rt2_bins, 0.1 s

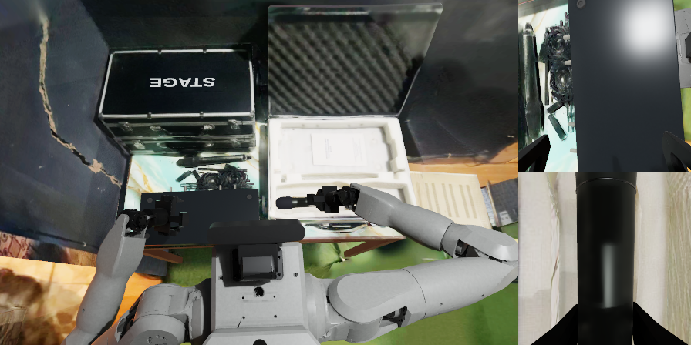R 370 -254 76, 15 41 -90, 99 -1 16, 40. L 312 270 233, 26 -45 -86, -94 9 -33, 89. Camera 51 -14 1364, 34 0 -94, -5 -100 -1

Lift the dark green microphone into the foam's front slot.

0 128 129 129 128 128 128 255 128 128 128 128 128 128 0
